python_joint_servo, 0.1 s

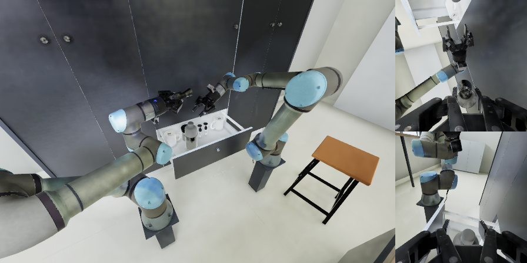R joints 92 -105 122 -95 -31 68, 318 -10 308, -14 86 -50, 97 22 11, 57. L joints 29 -135 148 -193 -101 20, 238 119 481, 31 -95 -2, 90 29 33, 33. Camera -400 377 821, 68 -37 -63, -48 -88 0
right.servo_j([1.606, -1.825, 2.137, -1.659, -0.540, 1.195])
right.gripper.move(0.057)
left.servo_j([0.498, -2.349, 2.577, -3.361, -1.765, 0.347])
left.gripper.move(0.033)

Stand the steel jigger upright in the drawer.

right.servo_j([1.618, -1.888, 2.097, -1.577, -0.529, 1.183])
right.gripper.move(0.058)
left.gripper.move(0.000)
